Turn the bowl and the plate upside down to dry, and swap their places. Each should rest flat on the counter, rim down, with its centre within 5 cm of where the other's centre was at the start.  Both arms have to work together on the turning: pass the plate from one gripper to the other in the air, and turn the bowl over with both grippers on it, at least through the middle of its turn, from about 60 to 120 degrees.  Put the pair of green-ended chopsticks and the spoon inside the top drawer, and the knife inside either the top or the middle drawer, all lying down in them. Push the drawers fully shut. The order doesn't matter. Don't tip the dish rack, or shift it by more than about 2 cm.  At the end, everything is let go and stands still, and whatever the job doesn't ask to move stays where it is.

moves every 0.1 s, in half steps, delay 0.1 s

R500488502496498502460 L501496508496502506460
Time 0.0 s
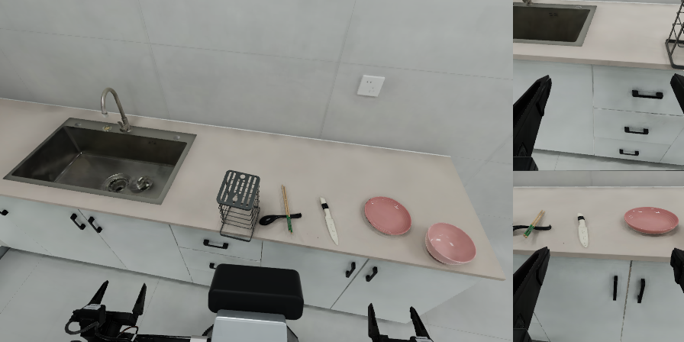C547 R588675302506499600600503494093 L421678314506504600600498494094

R500474506492498503460 L503488516493504512460
R497442522480496505460 L513482541484510527460
R496422538471494510478 L516478563479512539465
R494414567465494510491 L527488582473516546477
R486418589460490509500 L538502592471520548490
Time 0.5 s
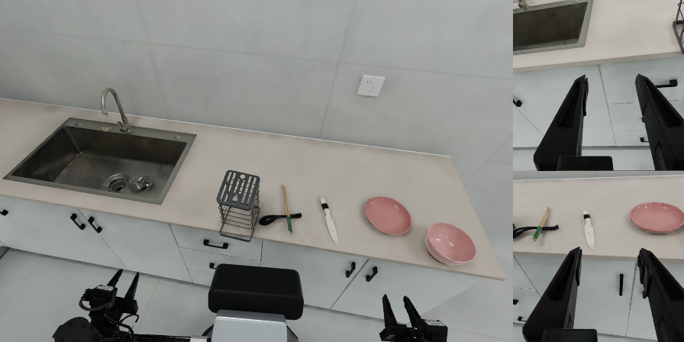C547 R587664306501511599600507498042 L423675323510515598597520487033

R483438613458494507500 L553522599471524550500
R474450630458494503500 L559536600473524552500
R459476639460492501500 L571558598475526554500
R453492643462494500500 L576570593477526552500
R447516642464494498500 L582590583479530551500
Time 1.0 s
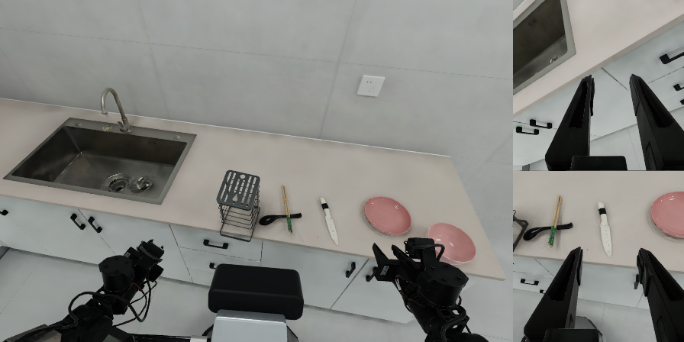C547 R581650332495540591599512500041 L436681345516539591575555463028

R443528640466496496500 L585600579481530553500
R438548630468496496500 L584618565481530551500
R434560627470496494500 L586626557483532551500
R431576617472496494500 L581642543483532551500
R429584611474496494500 L578650535485532549500
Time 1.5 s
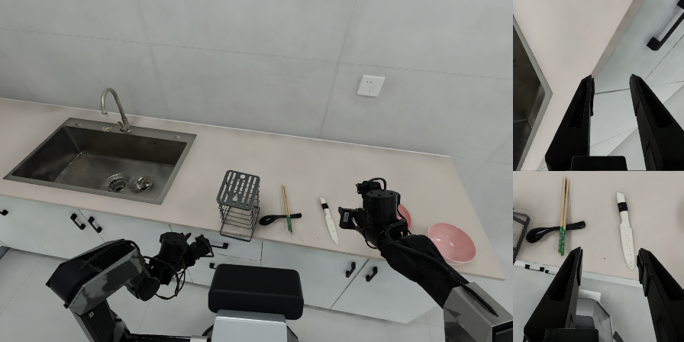C547 R567657362492561579599511501041 L454705361516558580532574441028

R430598597473496492500 L567656520487532545500
R428604591475496492500 L559654510489532541500
R429614579477498489500 L538618502490522531500
R428618571479498489500 L524580498493514520500
R434622556479496489500 L512534501499506508500
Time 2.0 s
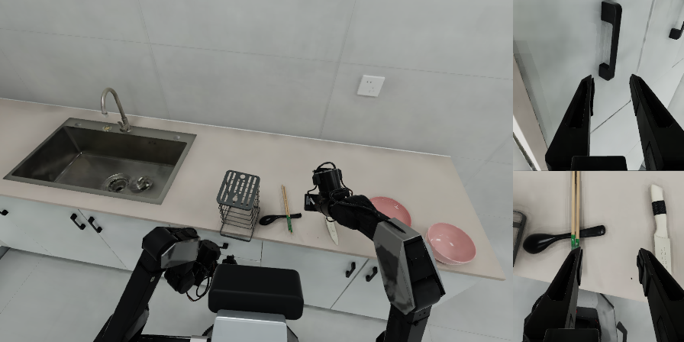C547 R551678383494575566600506502041 L467737364512570570490571431028

R439620548481496491500 L506512504
R458594533486498493500 L502504502
R471566520490500495500 L502502502
R489532511496502496500 L502502502
R497506508 L502504502
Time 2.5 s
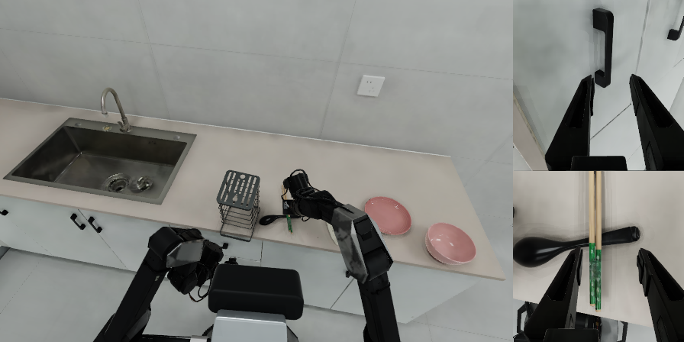C547 R539700390497583555600501504041 L468739365513570570488571431028

R502498506
R502498506
R502498504
R502498504
R502498504
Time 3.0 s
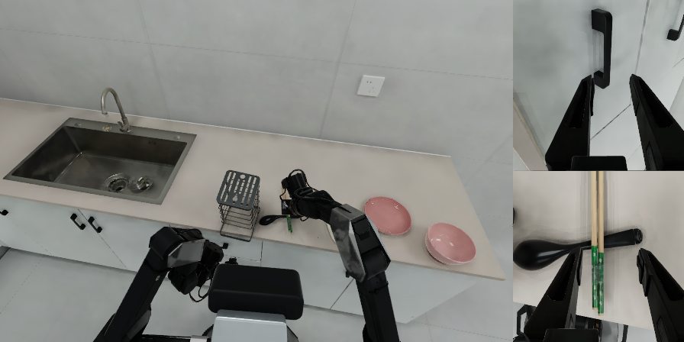C547 R539700391498583556600501503041 L468739365512570570488571431028

hold
hold
hold
R497514508 L495512512
R493526516 L490524525
R490552527498498498500 L483542541
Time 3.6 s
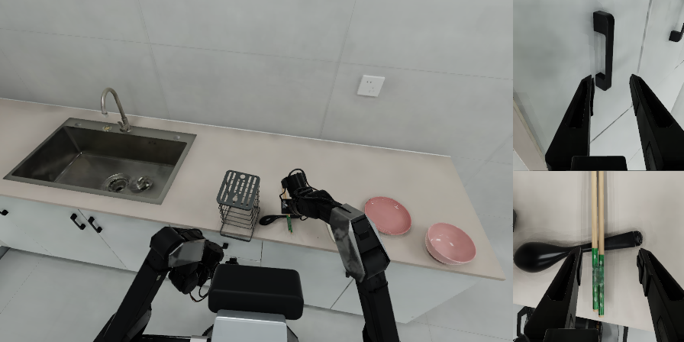C547 R539700392498583556600501503041 L469740366513569571487572432028

R488568537 L479552551
R488570537 L479554551
R492568533 L483548545
R496556528 L490540537
R498548526 L496534534
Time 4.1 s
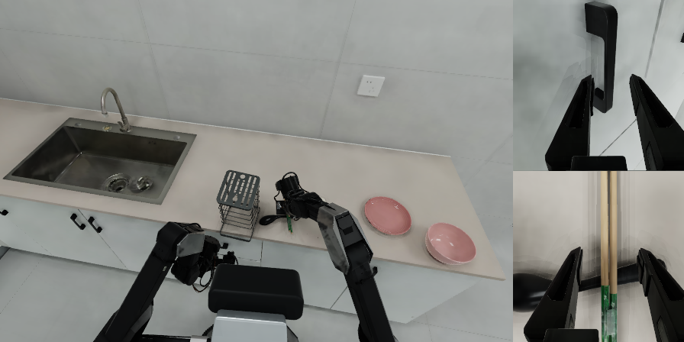C547 R536713399498583556600500504041 L465751377512570571488572431028

R501530516500498502460 L499520520500500500472
R503514508500498502460 L498508506500500500472
R504506502498500500473 L498500502500500500485
R502502500500500500488 L498500500498500500492
R500500500500500500488 L498498500500500500492
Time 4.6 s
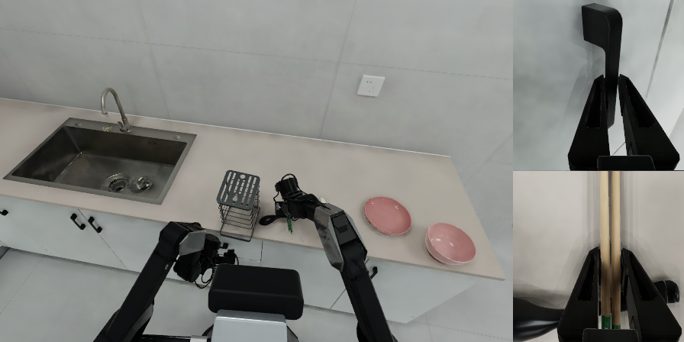C547 R535718402497583556600500504013 L465754380512569571488572432010

R500502500500500500488 L498500500500500500492
hold
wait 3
R501488492 L497500492
R501478484 L497500486498500500492
R495452460 L494500466494498502492
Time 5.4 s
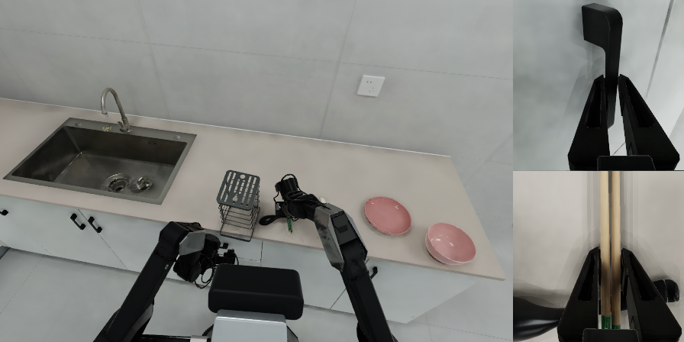C547 R536718401497583555600500504013 L465754380513569571488572432010

R490428443500496500490 L491502449490498507492
R477422417498492500490 L483502425489496509492
R468426404498490500490 L482504411487494511492
R462446380496486498490 L479504401485494513492
R461458364494482498490 L479502399485496513492
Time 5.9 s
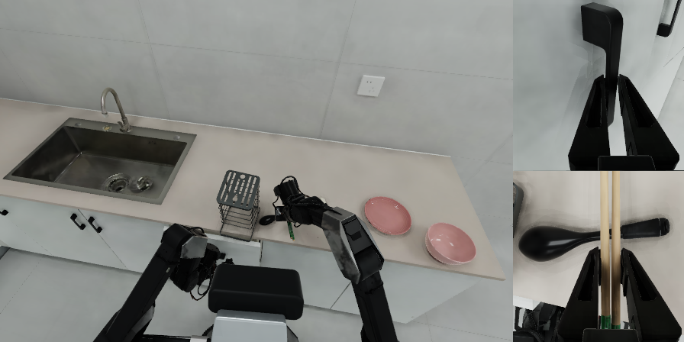C547 R533705385496585553600500508013 L463755367508574567488567427009

R468470352492480499490 L479504399485498513492
R476474347494478498490 L479504399485498513492
R488482348494478496490 L479504397485498513492
R496488352494478496490 L479504395483498513492
R500494376496476496490 L479504395483498513492
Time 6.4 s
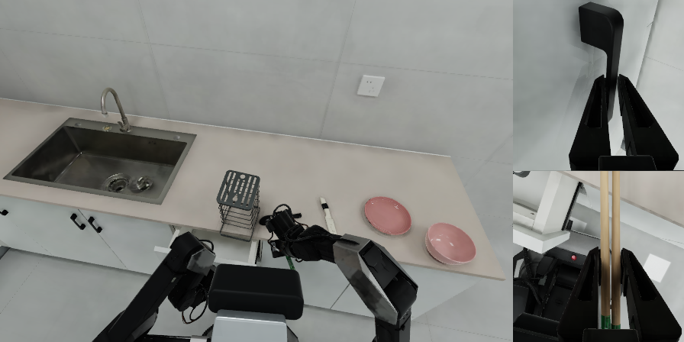C547 R527701350490589545597498524013 L459755346499581559487559420009

R499498394496474496490 L479502397485498513493
R489500421498474498490 L482502407485500513493
R480502435498472500490 L482502415487500511493
R461500460498470500490 L486502441491500509493
R452500477498470500490 L491500458494502506493
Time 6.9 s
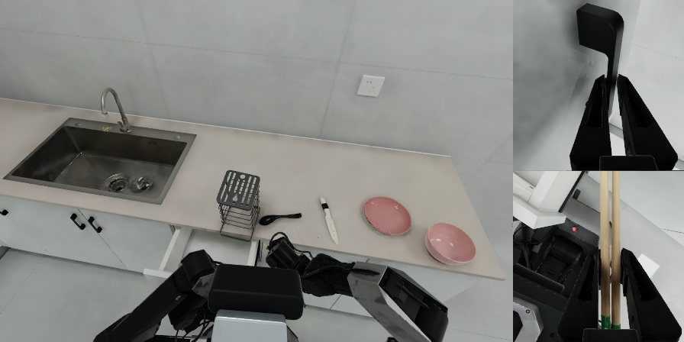C547 R525701329484590540589497545013 L455755326491586551487549414008

R430498503502470502490 L495500478
R417502517502468504490 L495500488
R396506541504464504490 L498500494
R385510556506464504490 L498500494
R374518572508462505490 L496502494
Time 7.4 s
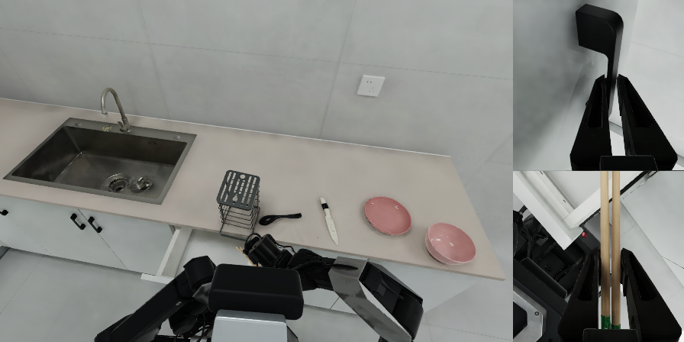C547 R507700333471589535573497568013 L455755323490586550486548413008

R373528580511462507490 L496502494
R379540584512462507490 L498500494
R385548584512462507490 L498500494
R416542564510470505490 L498500496
R445536544508480503490
